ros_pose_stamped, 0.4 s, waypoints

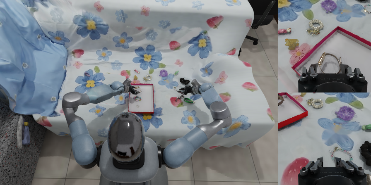R 623 -388 56, 40 48 -78, 77 -64 0, 29. L 627 -15 50, 40 -47 -79, -76 -65 0, 60. Camera -137 -48 1365, 49 1 -87, 1 -100 0
right_pose: {position: {x: 0.6225, y: -0.3880, z: 0.0564}, orientation: {x: -0.855, y: -0.399, z: -0.300, w: 0.140}}
right_gripper: {position: 0.0289}
left_pose: {position: {x: 0.6271, y: -0.0154, z: 0.0496}, orientation: {x: 0.860, y: -0.392, z: 0.296, w: 0.137}}
left_gripper: {position: 0.0605}

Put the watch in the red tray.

right_pose: {position: {x: 0.6226, y: -0.3881, z: 0.0564}, orientation: {x: -0.855, y: -0.399, z: -0.301, w: 0.140}}
right_gripper: {position: 0.0305}
left_pose: {position: {x: 0.6259, y: -0.0214, z: 0.0288}, orientation: {x: 0.861, y: -0.390, z: 0.295, w: 0.138}}
left_gripper: {position: 0.0343}
